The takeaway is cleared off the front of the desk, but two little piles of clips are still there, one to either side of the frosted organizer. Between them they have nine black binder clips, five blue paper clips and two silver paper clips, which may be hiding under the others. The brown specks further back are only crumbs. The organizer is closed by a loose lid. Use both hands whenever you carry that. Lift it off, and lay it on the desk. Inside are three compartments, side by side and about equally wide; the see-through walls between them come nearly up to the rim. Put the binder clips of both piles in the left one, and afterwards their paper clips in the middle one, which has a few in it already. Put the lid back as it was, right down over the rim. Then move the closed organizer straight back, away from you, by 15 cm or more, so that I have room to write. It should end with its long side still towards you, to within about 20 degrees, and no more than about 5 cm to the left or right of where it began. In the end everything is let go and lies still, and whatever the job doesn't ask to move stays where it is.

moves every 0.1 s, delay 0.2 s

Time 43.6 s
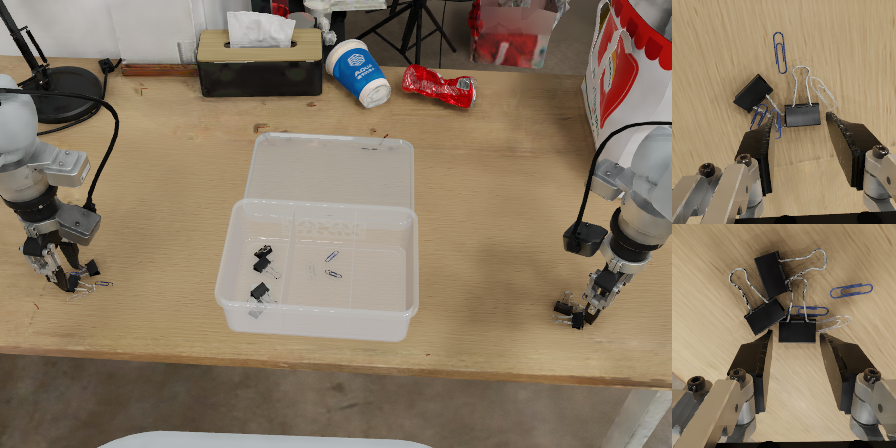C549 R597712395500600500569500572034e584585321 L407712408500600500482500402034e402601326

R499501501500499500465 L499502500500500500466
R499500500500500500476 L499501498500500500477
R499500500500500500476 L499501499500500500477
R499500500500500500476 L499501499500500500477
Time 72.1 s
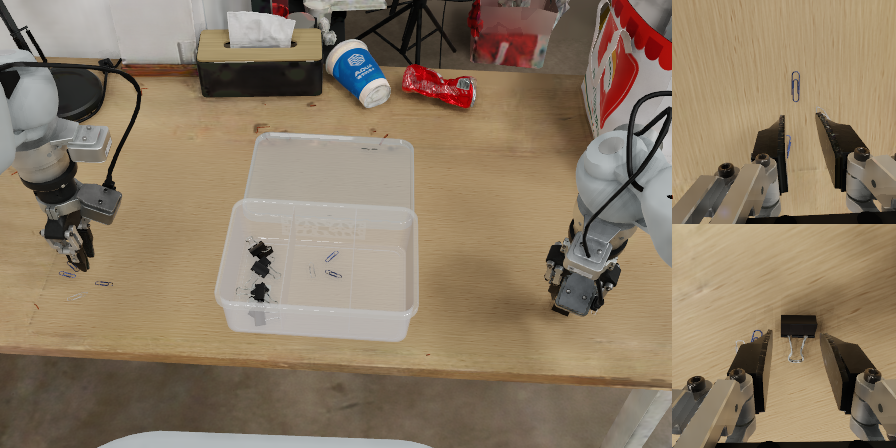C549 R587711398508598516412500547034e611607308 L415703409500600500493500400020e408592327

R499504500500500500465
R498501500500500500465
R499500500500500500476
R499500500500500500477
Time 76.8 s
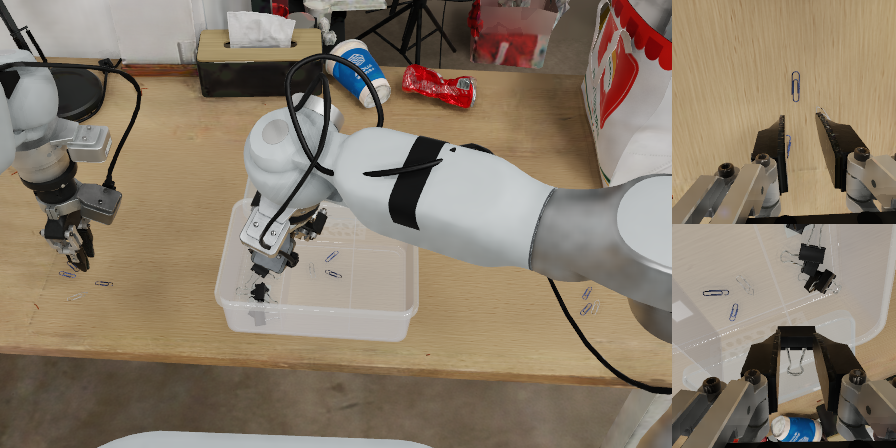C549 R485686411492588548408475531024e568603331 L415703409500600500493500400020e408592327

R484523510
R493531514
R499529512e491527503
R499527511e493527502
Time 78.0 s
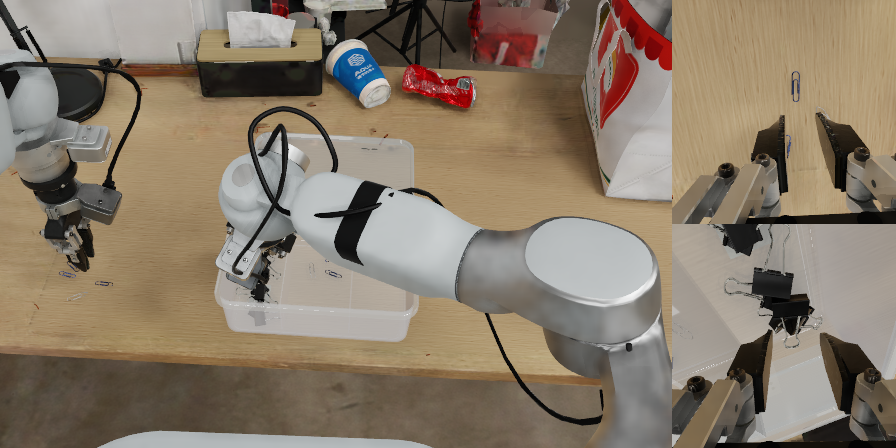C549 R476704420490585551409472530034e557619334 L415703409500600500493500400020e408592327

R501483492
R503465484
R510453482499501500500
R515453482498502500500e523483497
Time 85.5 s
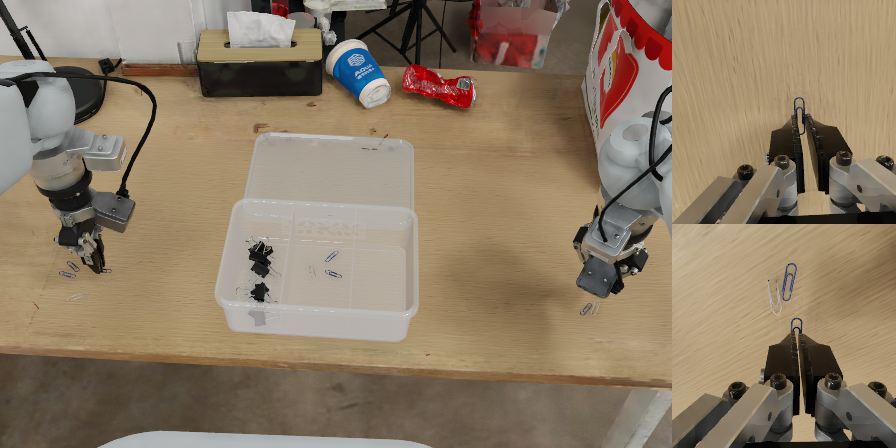C549 R599706405515597521418501557006e612610308 L418706410500600500490500400006e410594328

R500498501
R500498501
R500498501
R500498501
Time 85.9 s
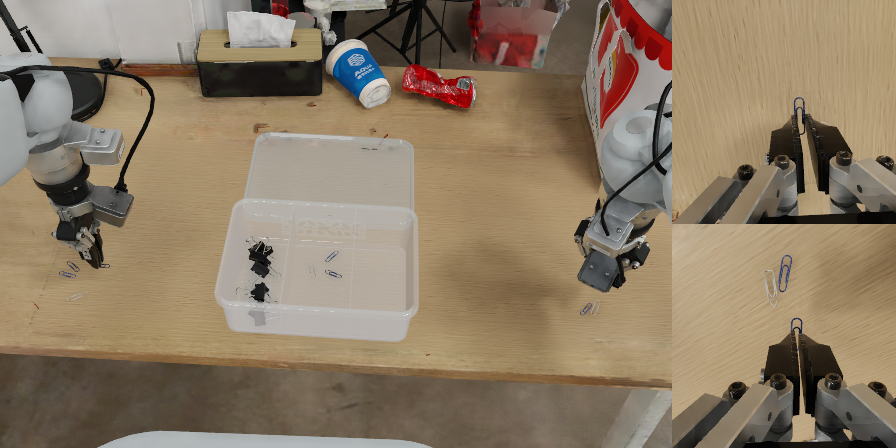C549 R598705405515597521418500557006e612610307 L419704410500600500491500400006e409593328

R499498501
R499498501
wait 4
R499499500 L513494499
R497499499 L526487498
R497499499 L534483499
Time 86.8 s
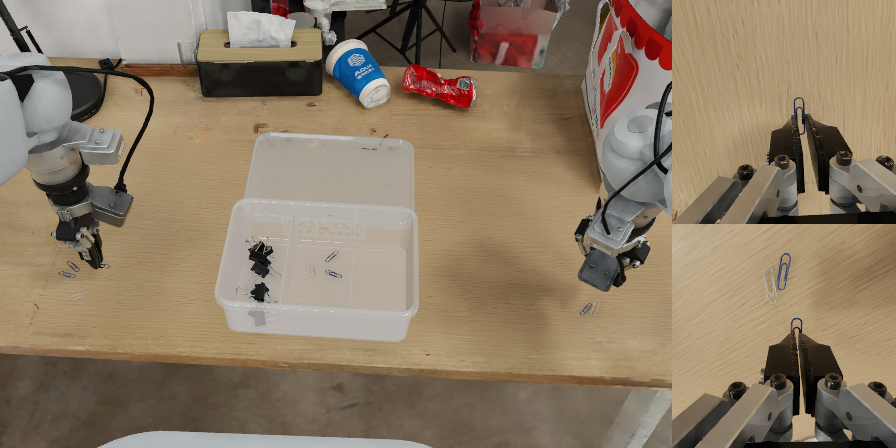C549 R598704406515597521418500557006e613610307 L419704409500600500491500400006e409593328

R496499500 L535482500501501498496
R495498500 L534483499
R493498500 L535483499
R491498500 L537482498
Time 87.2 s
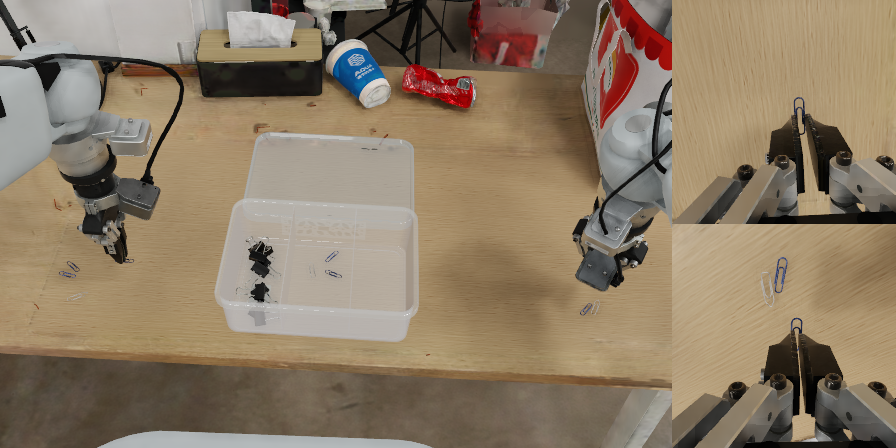C549 R597704405515597521418500557006e612609307 L430699408501600500492500400006e412588327

R491498500 L537482498500501499496
R491497500500500501494 L536482499
R490497500 L536484499
R491497500 L537485498500500499496e510495501
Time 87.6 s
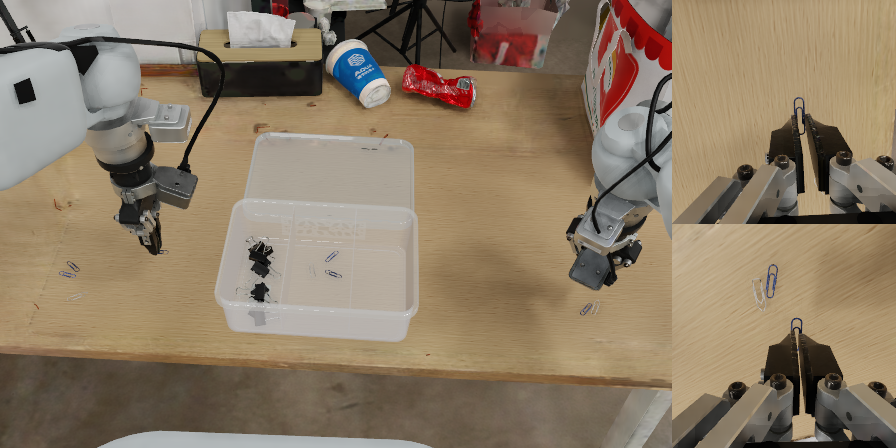C549 R595703405514597521418500557006e612609308 L444692407502600500492500400006e417584327

R490497500500500500494e496492503 L537487498e509497502
R489497499e496491503 L538491499
R490497499 L540496498500501499496
R490498499500501500494 L539498497
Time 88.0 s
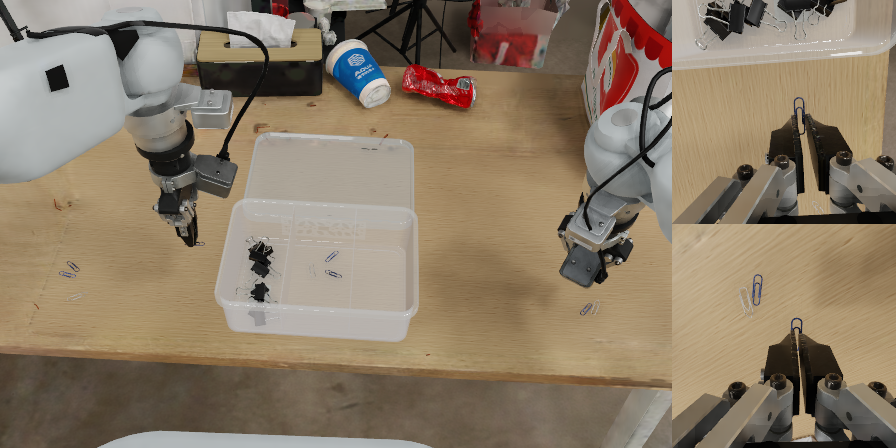C549 R591702405513597521418499558006e611608308 L457687406503600500492500400006e421582328

R489497499 L538499498500500499496
R488497499 L539499498
R486496499 L538499499500500498496e513506506
R485496499 L537499499e512507506
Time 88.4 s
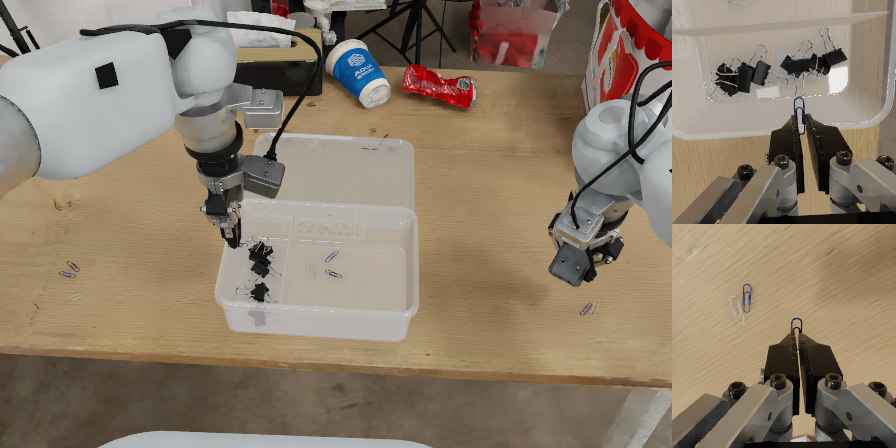C549 R587701405514597521419499559006e610606309 L472686404504600499493500400006e428582330

R485495499500500501494 L538499498
R485496499 L540499498
R486495499e494491503 L535509498
R483495499500500501494e493490504 L531519499501500499496
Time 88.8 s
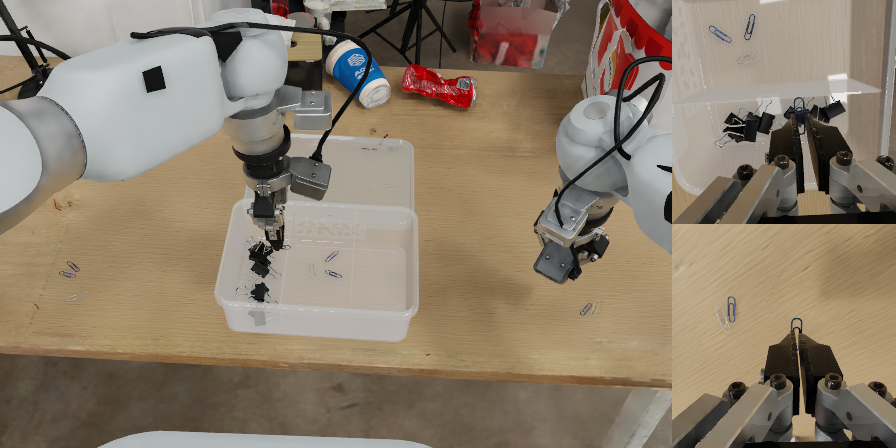C549 R582699404513597521419498559006e609605310 L487686403505600499493500400006e434585332

R487495499 L525522498e509517507
R487497499 L515527498e503521507
R485497498500501500494 L508533500499500498496
R484496498 L503533498
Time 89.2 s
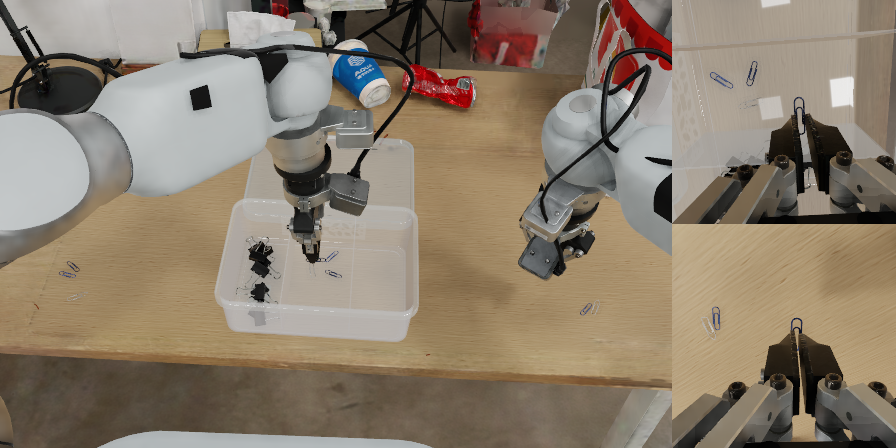C549 R577697404512597521419497559006e607602311 L498693403506600500493501400006e440590334

R482494499 L502531499
R478493498500500501494 L503531500
R474492498e488488506 L503521499500500500514
R475492498500501501494e487486506 L502508499500501500514
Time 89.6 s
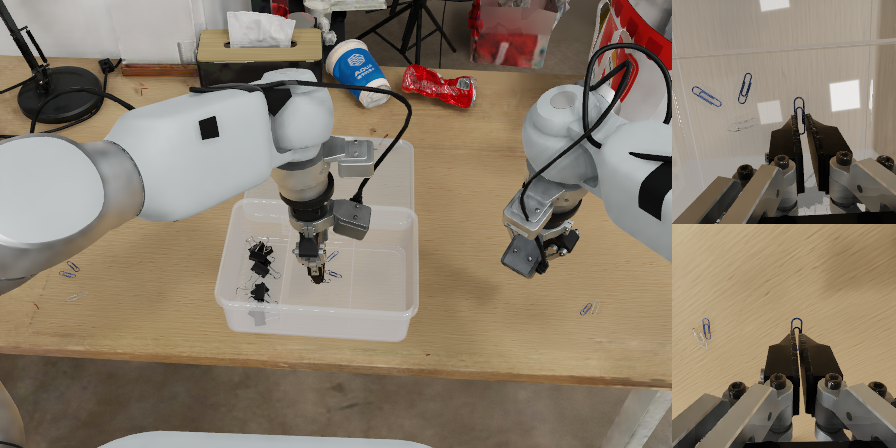C549 R570695403511597521420496560006e605601313 L499705403507600500493500400006e440597336

R478492498 L500484501501500500511
R481494498 L499469501
R484496498 L499465502e493485496
R476493498500501501494 L497466502500499500500e493487496
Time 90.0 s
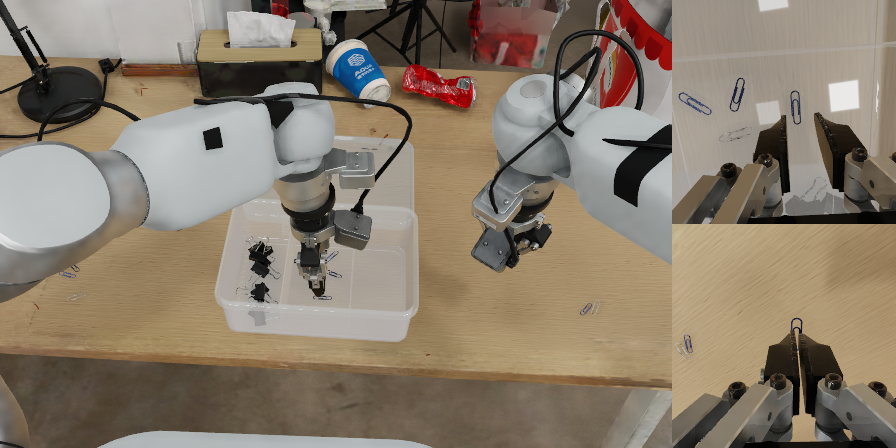C549 R561692403510597521421495561006e601597315 L499706402507600499493500400018e440598336

R468490497 L496466499500498500500
R463489497501500502494e482486507 L495463502501497500500
R463491497501501502494e481486507 L483474501501497501500
R467494497 L472486500500496501500
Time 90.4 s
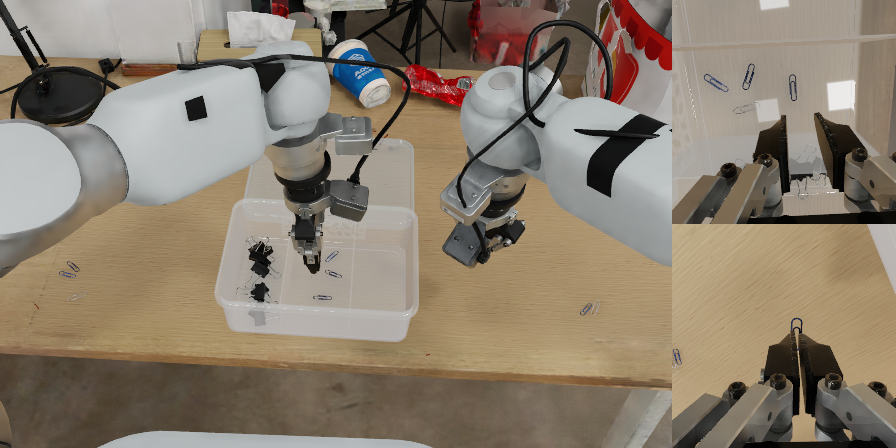C549 R550689402509597521422494562006e596596317 L497693402506600499496500400018e437592335

R466496496499501501494 L465492499500495501500
R464497496 L465495498500495501500
R465499498500501501494 L465498498500496501500
R463501496500501501494 L465500498500496501500
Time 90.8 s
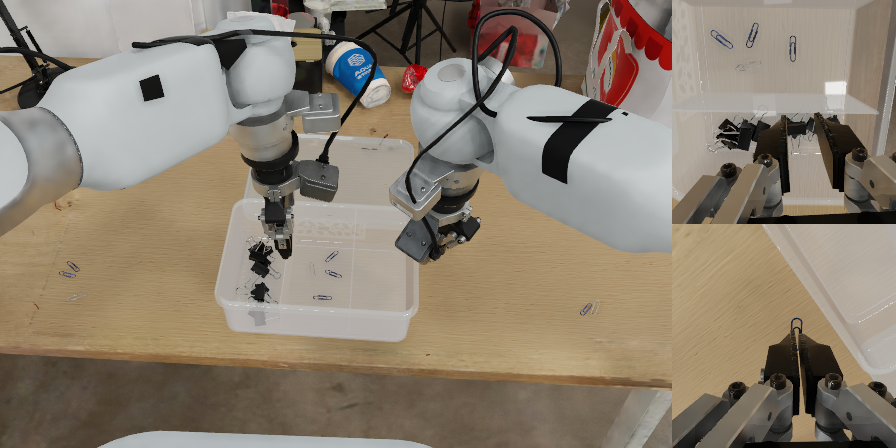C549 R536686401507598521423492564006e589592321 L486687403506600500502500400018e430588332

R464501496500501502494e476494507 L465499499500495501500
R464501497500501502494e475494507 L464499499500495501500e485488490
R468499499 L464499499500495501500e488487490
R466499498500502501494 L462499499501496502500
